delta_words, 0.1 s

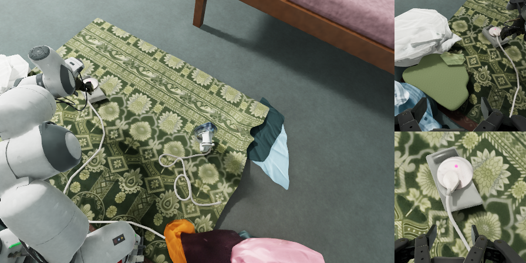R -477 919 566, -1 98 18, 98 -3 20, 62. L -747 653 216, -1 87 50, 100 -1 3, 89. Camera 1050, 11 92 38, 99 -12 0

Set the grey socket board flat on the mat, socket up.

R left 10 away 34 ccw 1 tipleft 2 open 4
